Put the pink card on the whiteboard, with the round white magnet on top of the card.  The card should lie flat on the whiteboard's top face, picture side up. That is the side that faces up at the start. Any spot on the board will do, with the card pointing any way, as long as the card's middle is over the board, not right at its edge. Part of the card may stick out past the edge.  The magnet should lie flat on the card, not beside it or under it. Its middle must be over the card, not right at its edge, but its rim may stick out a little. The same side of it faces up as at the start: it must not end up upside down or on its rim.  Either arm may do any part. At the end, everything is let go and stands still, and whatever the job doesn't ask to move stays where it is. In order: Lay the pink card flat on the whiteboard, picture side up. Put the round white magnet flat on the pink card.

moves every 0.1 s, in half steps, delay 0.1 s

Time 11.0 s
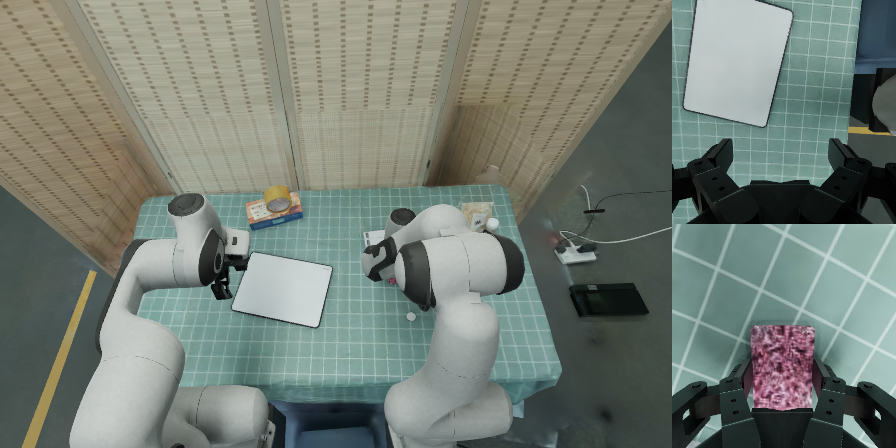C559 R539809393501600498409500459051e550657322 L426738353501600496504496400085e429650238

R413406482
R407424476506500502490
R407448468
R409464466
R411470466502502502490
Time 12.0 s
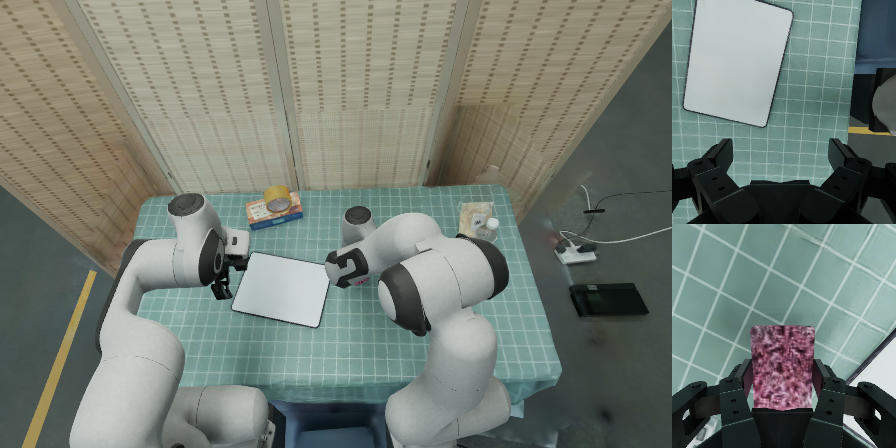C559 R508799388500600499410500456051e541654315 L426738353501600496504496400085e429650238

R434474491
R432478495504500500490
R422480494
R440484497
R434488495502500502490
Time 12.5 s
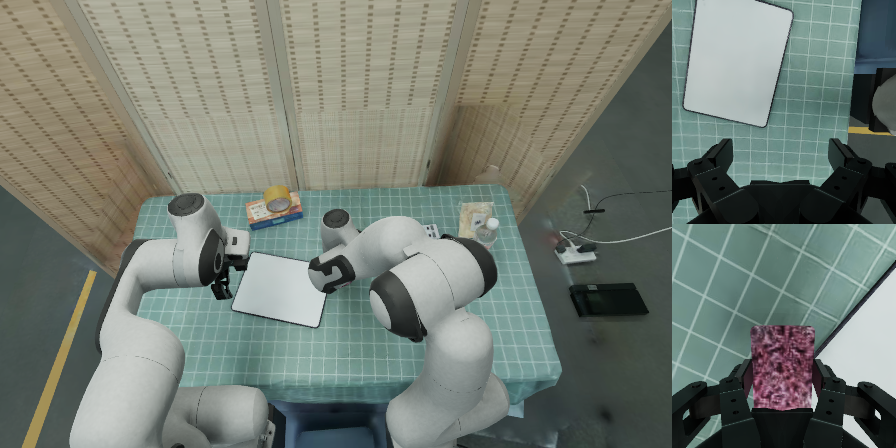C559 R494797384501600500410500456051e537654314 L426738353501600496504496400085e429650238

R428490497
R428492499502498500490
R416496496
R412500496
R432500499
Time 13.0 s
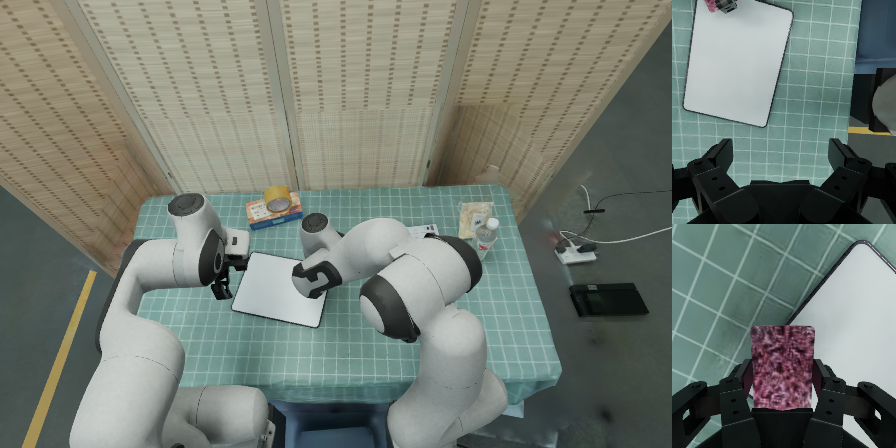C559 R480798382501600500411500454051e532656315 L426738353501600496504496400085e429650238

R442510501
R454516506
R468514509
R477518511e470514505
R485518513e470514501
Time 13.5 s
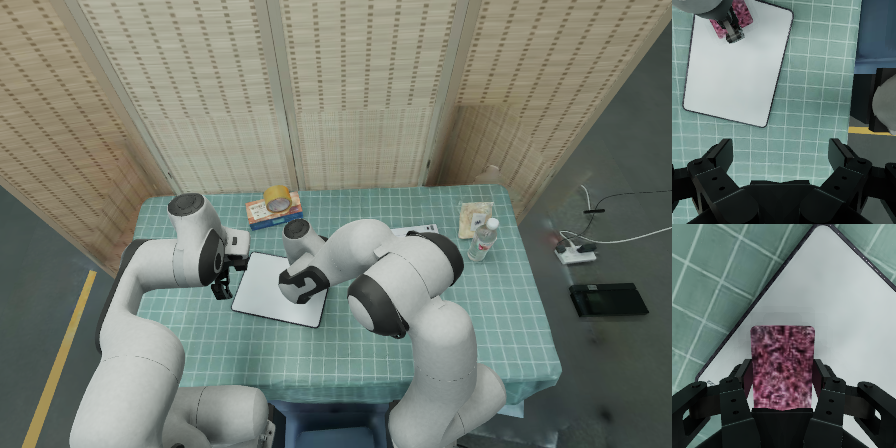C559 R470802379501600499411501454051e527659318 L426738353501600496504496400085e429650238

R491514514
R489510512502502506490
R489506512502504508490
R491502514502504508490
R493500514502504508490
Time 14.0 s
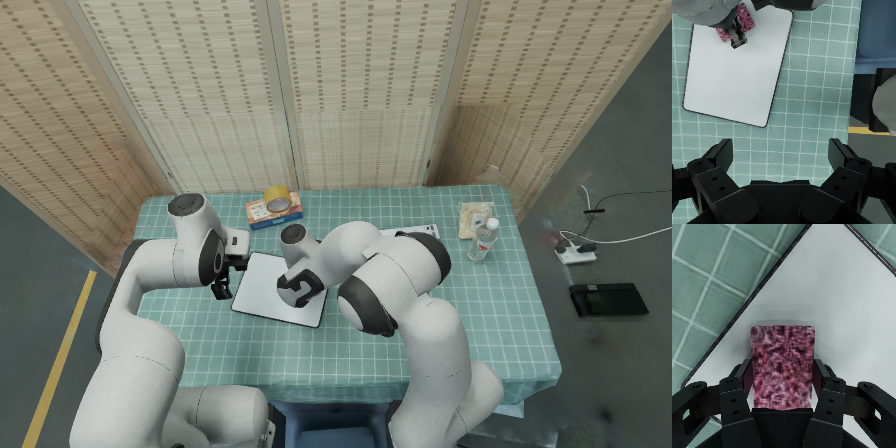C559 R470807379503600499412503453051e523662319 L426738353501600496504496400085e429650238

R491500514502504508490e482502491
R491498514502504508490e481500487
R491496514502502506490
R491498512502500506490
R493500512502500506490
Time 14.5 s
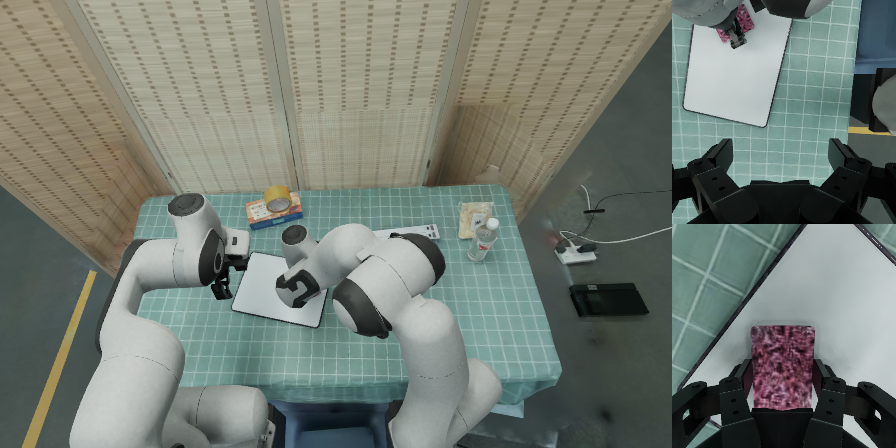C559 R470809380503600500411503454051e521663319 L426738353501600496504496400085e429650238

R494500510502502506490
R494500510502502508490
R494500510502502508490
R494500510502502508490
R494500510500502506490
R496500508500502506490
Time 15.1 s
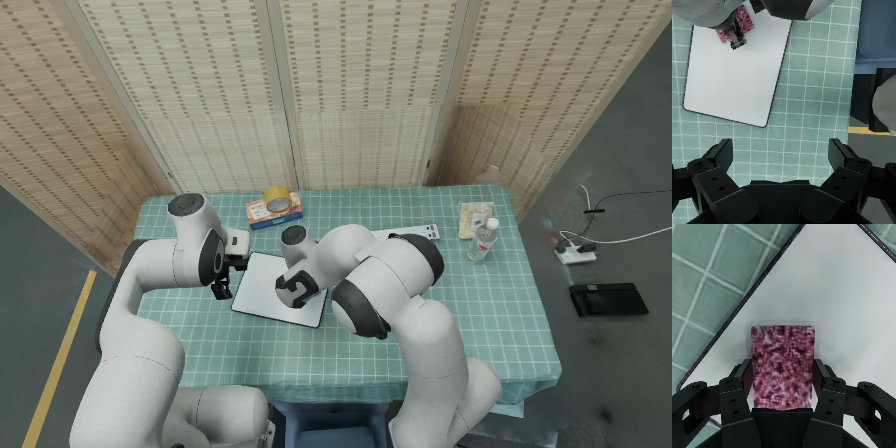C559 R469809380503600500411503454051e520663319 L426738353501600496504496400085e429650238

R496498508
R496498508
R496498508
R496498508
R496498508
R496498508
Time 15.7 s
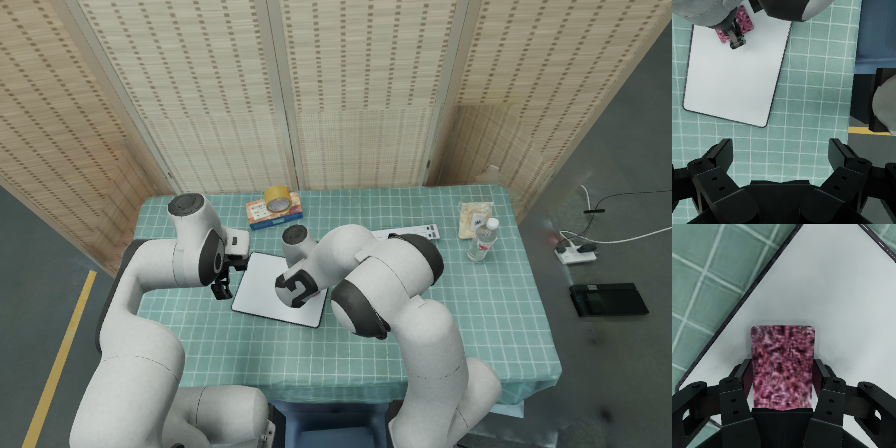C559 R469809380502600500411501454051e520663319 L426738353501600496504496400085e429650238

R498498506
R498498504
hold
hold
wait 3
R498500502
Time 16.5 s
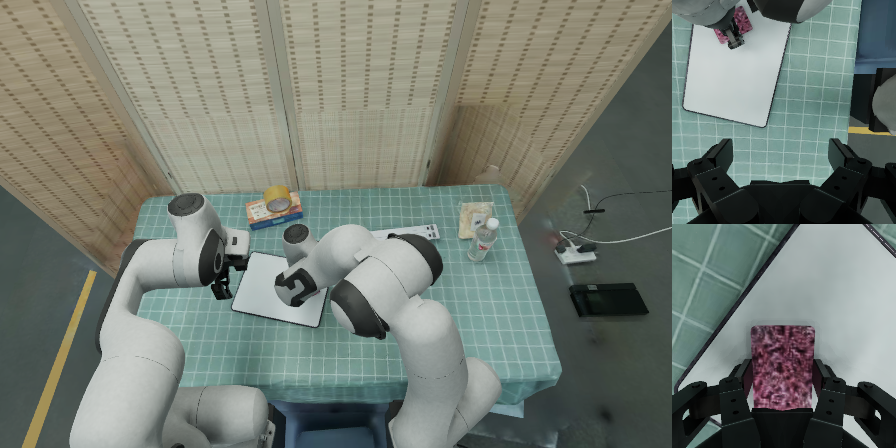C559 R469809381501600500411500455051e520664319 L426738353501600496504496400085e429650238

R500502500
R500504500500500500523
R500504500500500500523
R500504498500500500523
R500502498500500500516
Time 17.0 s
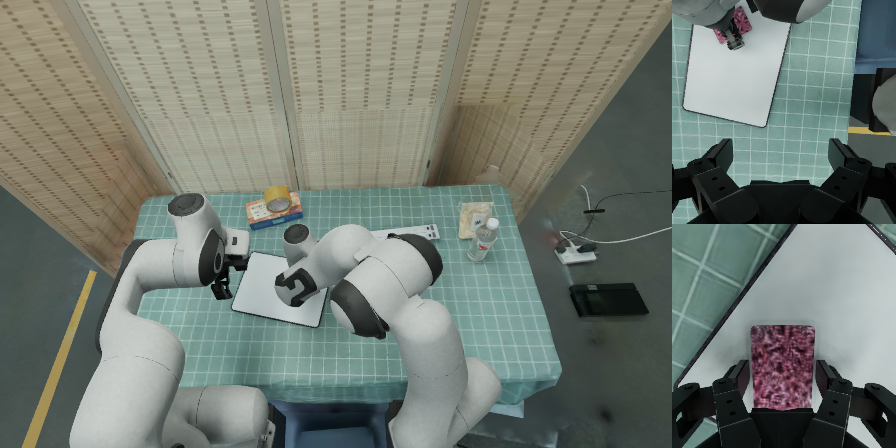C559 R469810381500600500411500455072e520664319 L426738353501600496504496400085e429650238

R506466496
R510430494e520460455
R535416486500500500476e537444442
R561406473498498498476
R582410458498500498478
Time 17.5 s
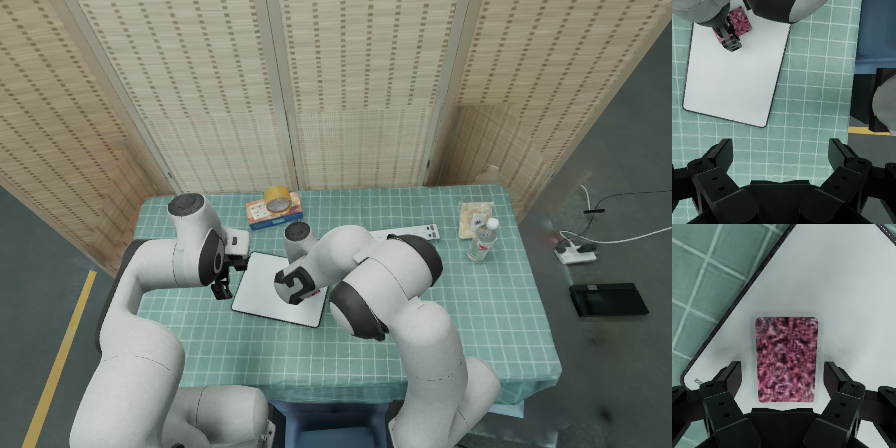C559 R469807383499600501411500455064e520662318 L426738353501600496504496400085e429650238

R603428443496500498494
R615446435
R621460432
R593470444
R590472448
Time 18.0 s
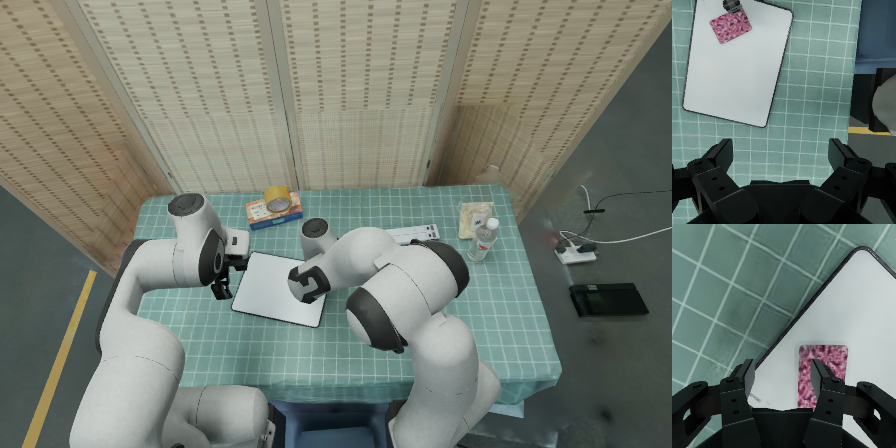C559 R484799379501600500411501455050e528655311 L426738353501600496504496400085e429650238

R588474448
R599476445
R580476452
R585474448
R587474448
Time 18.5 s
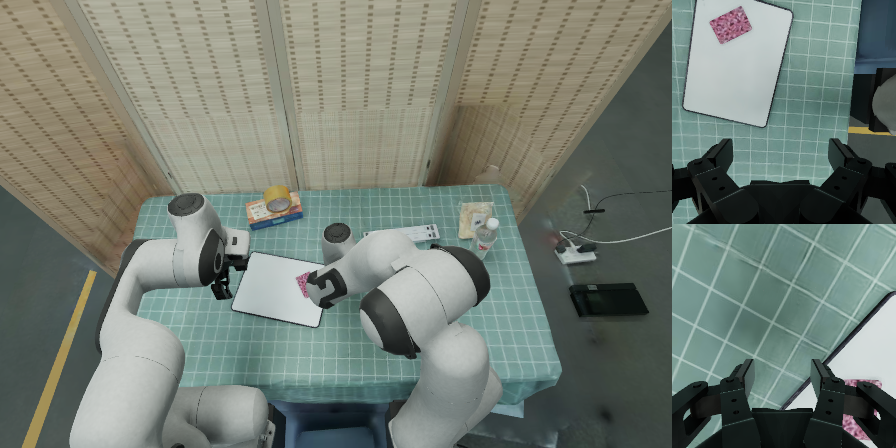C559 R499799375501600500411501455050e534651307 L426738353501600496504496400085e429650238

R599474445
R578474450
R583474448
R585474446
R595476442
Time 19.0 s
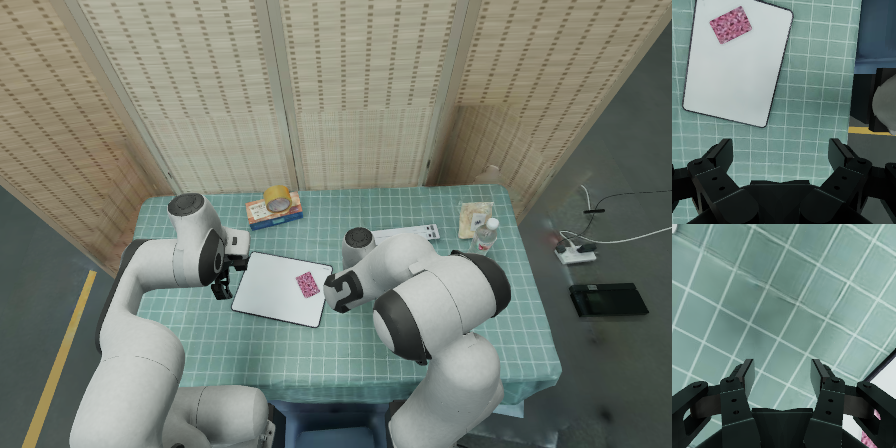C559 R512799371501600500411501455050e539649303 L426738353501600496504496400085e429650238

R574478449
R579478448
R581478446
R593478442
R572478449
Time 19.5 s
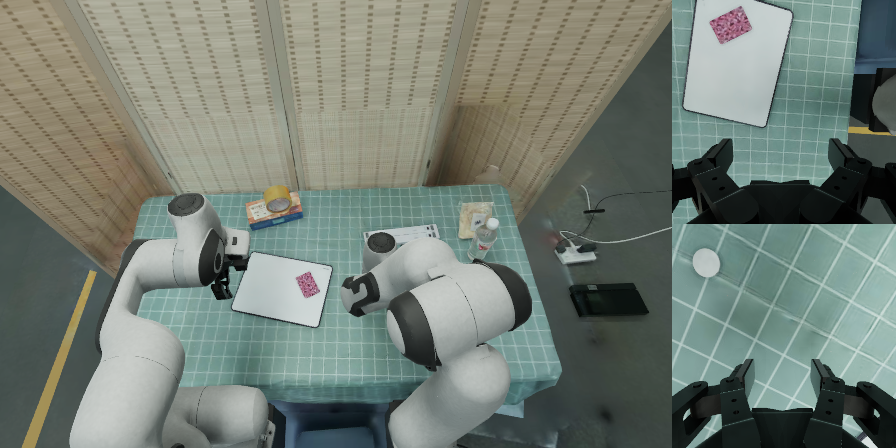C559 R525799367501600499410500456050e545647299 L426738353501600496504496400085e429650238

R577478447
R579480446
R589482444
R568482449
R564488449
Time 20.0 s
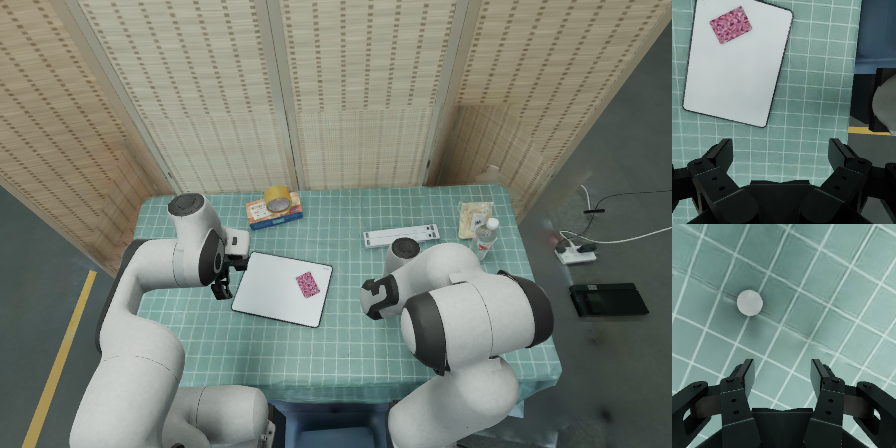C559 R540798363501600499410500456050e550645296 L426738353501600496504496400085e429650238

R554492450
R552496452
R548498454
R532494459
R520500463
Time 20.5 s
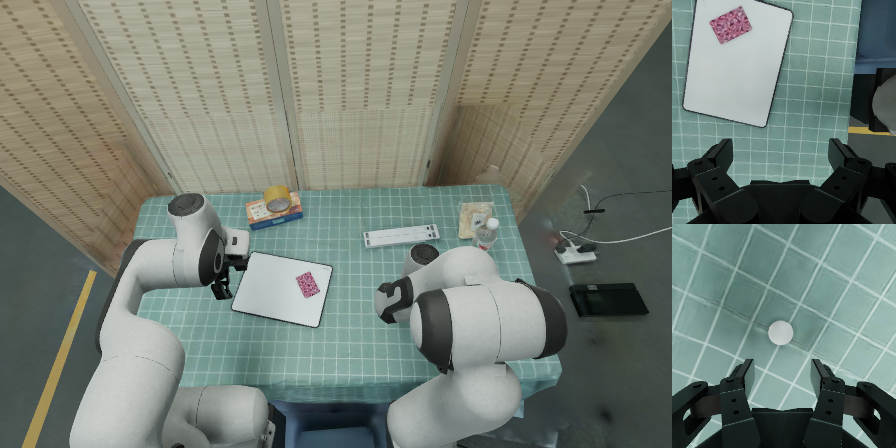C559 R551800359501600500410500456050e553645294 L426738353501600496504496400085e429650238

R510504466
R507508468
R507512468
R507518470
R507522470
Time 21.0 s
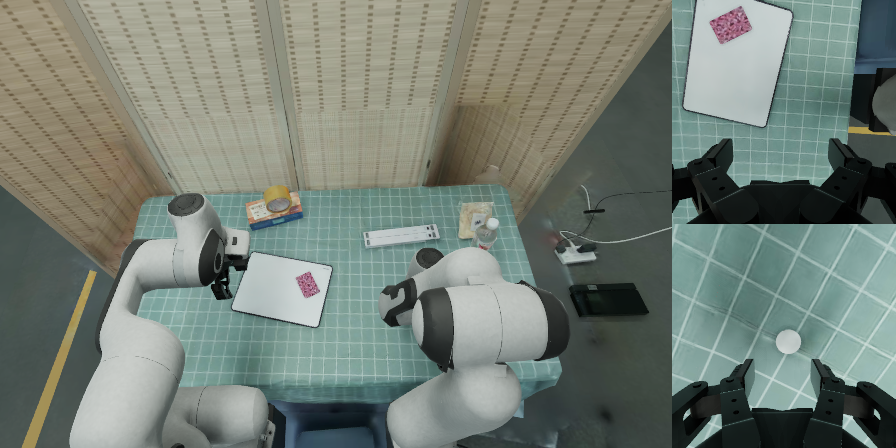C559 R553800358500600501411501455050e554645295 L426738353501600496504496400085e429650238

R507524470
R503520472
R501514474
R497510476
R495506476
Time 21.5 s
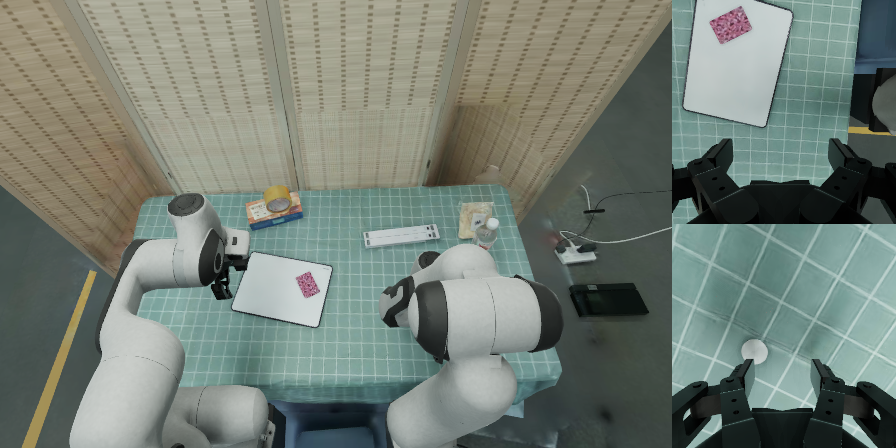C559 R555803357501600501411501455050e553646298 L426738353501600496504496400085e429650238

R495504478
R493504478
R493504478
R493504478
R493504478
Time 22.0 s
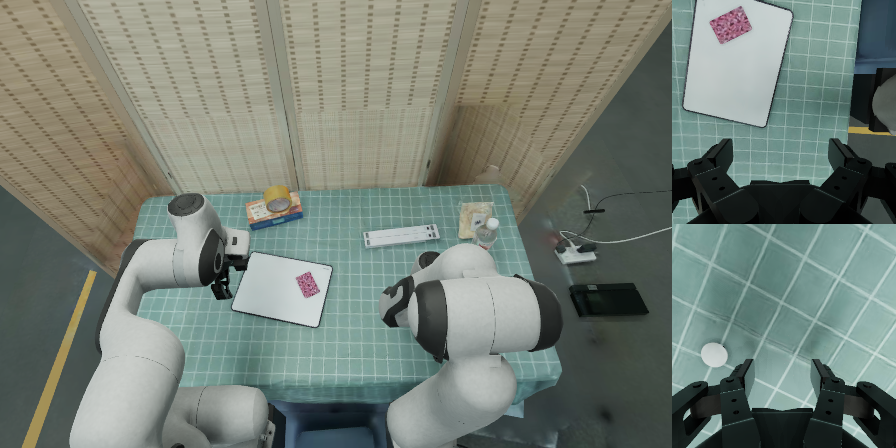C559 R555803357501600501411501455050e553646298 L426738353501600496504496400085e429650238

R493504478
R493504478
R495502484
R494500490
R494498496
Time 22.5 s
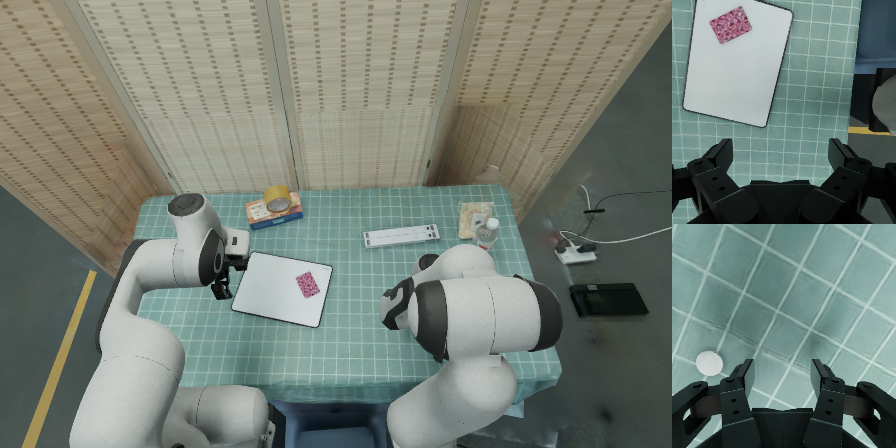C559 R555804355501600500411500455050e553646298 L426738353501600496504496400085e429650238

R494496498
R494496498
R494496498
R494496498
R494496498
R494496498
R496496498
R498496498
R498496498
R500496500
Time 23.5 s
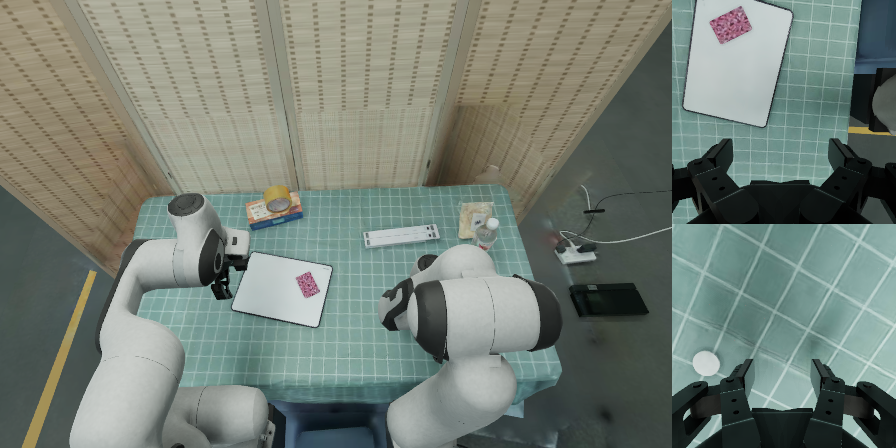C559 R554804355501600500411500454050e553646298 L426738353501600496504496400085e429650238

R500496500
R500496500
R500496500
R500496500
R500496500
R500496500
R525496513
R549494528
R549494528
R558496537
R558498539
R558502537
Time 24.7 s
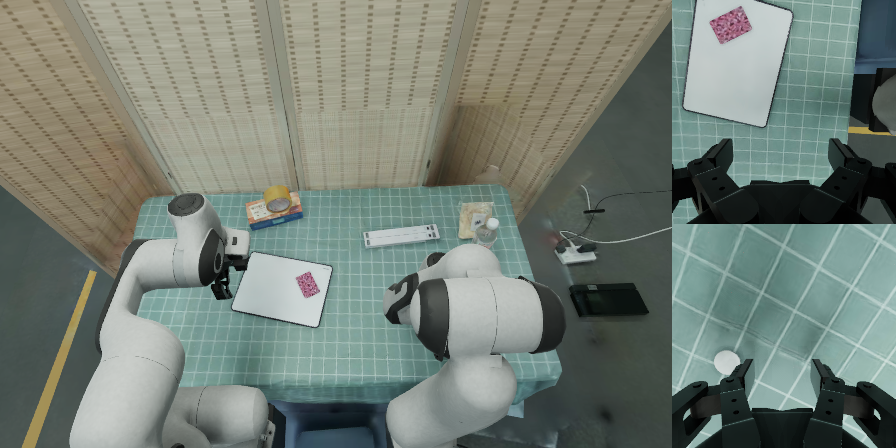C559 R560803357500600502411501455050e554646298 L426738353501600496504496400085e429650238

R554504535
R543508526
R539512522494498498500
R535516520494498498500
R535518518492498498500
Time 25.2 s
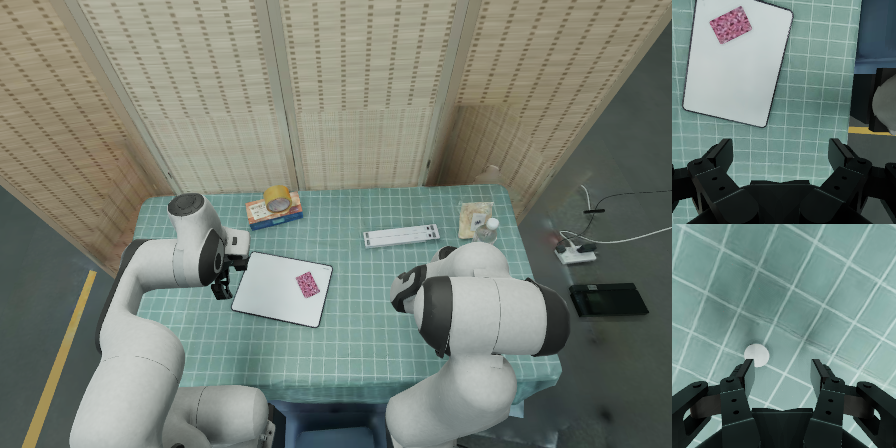C559 R566801362499600503411501455050e555646298 L426738353501600496504496400085e429650238

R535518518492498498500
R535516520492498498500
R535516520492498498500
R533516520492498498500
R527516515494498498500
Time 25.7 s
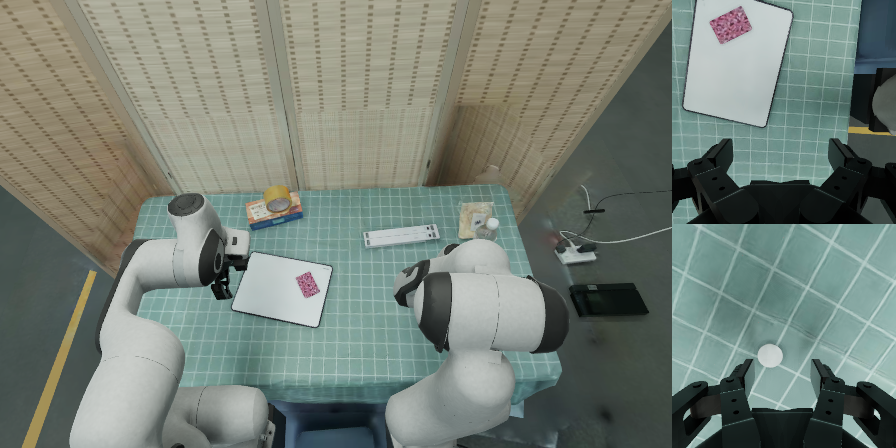C559 R569801363499600503411500455050e555646300 L426738353501600496504496400085e429650238

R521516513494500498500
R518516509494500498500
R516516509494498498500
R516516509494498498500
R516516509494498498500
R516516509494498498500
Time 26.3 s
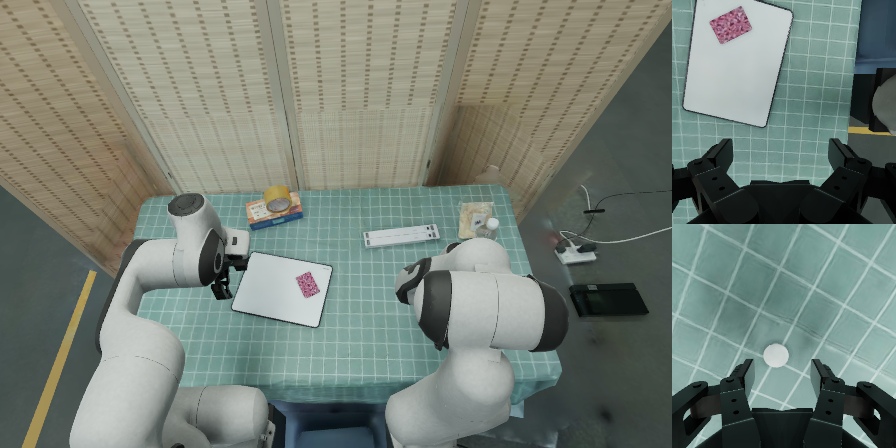C559 R570801364499600503411500455050e555646300 L426738353501600496504496400085e429650238

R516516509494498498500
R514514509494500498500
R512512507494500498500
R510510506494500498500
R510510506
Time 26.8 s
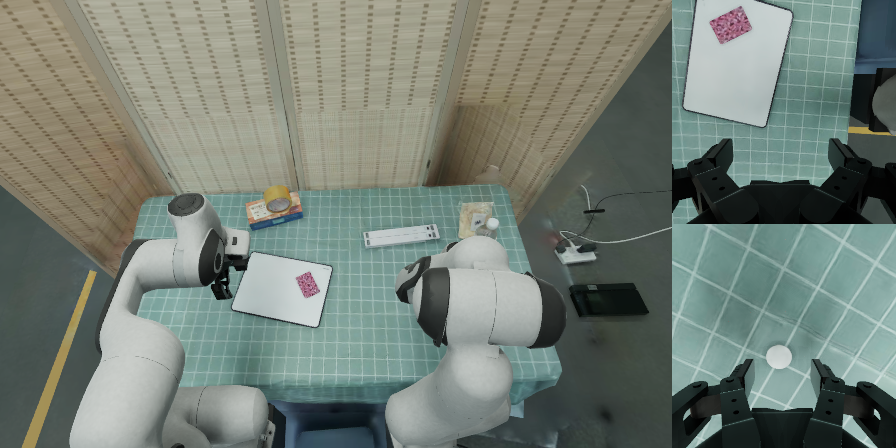C559 R571802364499600502411500455050e555647302 L426738353501600496504496400085e429650238

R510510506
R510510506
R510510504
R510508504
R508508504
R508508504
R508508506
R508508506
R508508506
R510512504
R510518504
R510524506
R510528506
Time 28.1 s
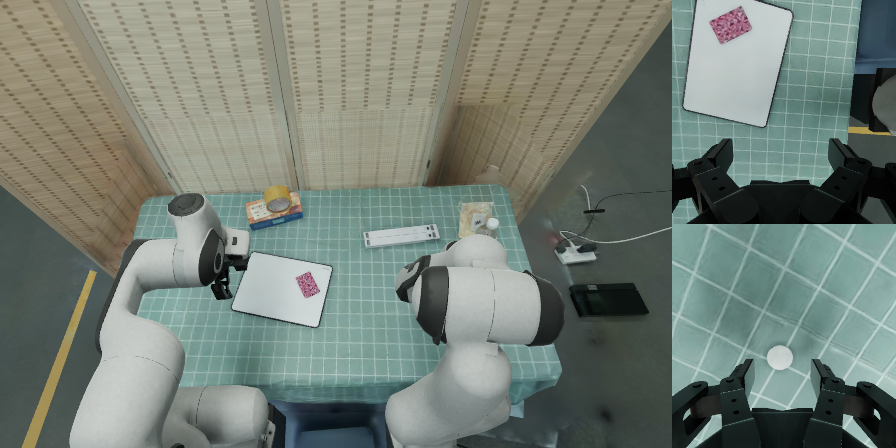C559 R572803364499600501411500455050e555647303 L426738353501600496504496400085e429650238

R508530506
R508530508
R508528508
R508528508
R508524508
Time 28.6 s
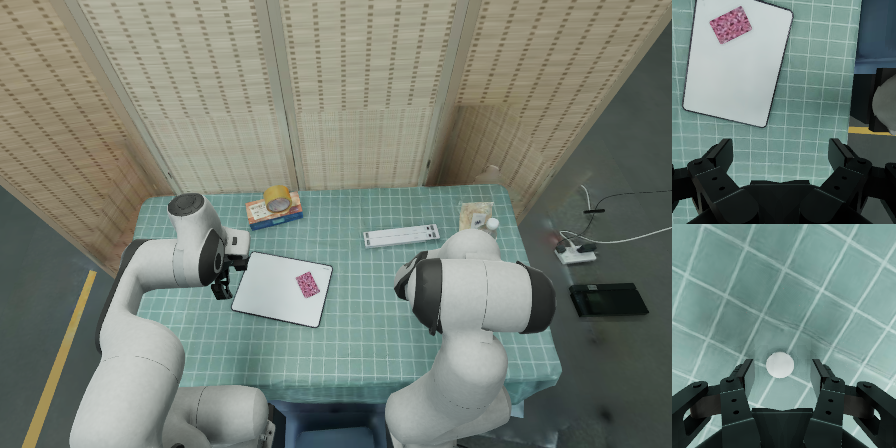C559 R572807364499600500411499455050e554649308 L426738353501600496504496400085e429650238

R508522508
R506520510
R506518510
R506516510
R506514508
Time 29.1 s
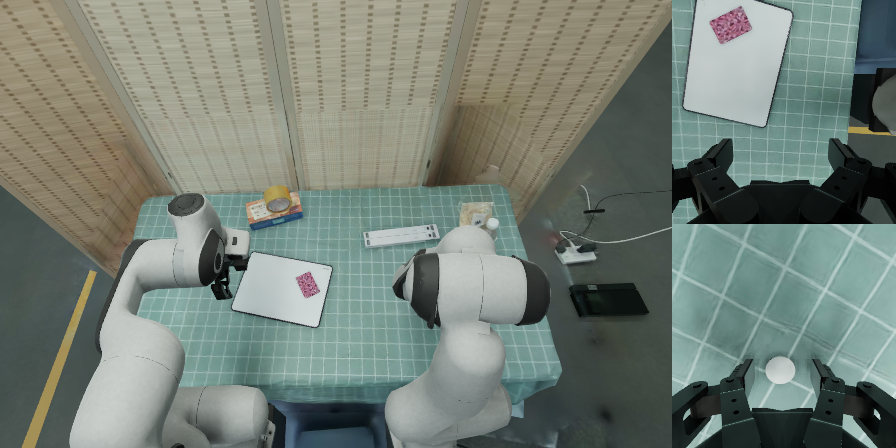C559 R572809364499600500411499455050e554651311 L426738353501600496504496400085e429650238

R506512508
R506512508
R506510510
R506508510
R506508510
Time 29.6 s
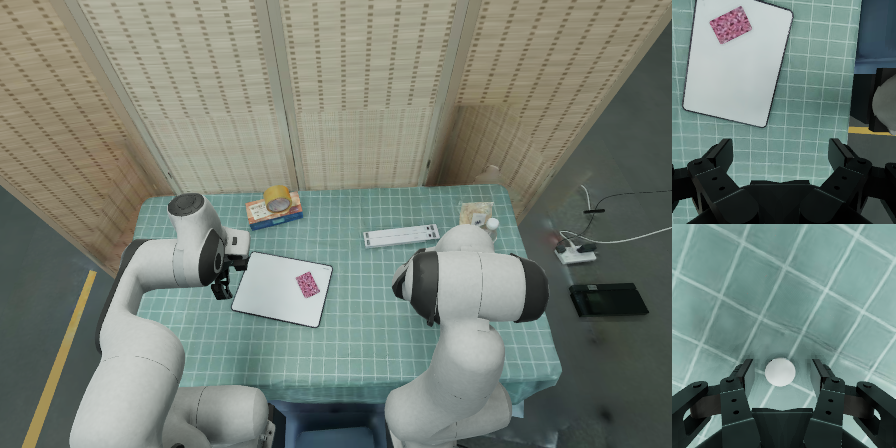C559 R572810364499600499411499455050e554651312 L426738353501600496504496400085e429650238

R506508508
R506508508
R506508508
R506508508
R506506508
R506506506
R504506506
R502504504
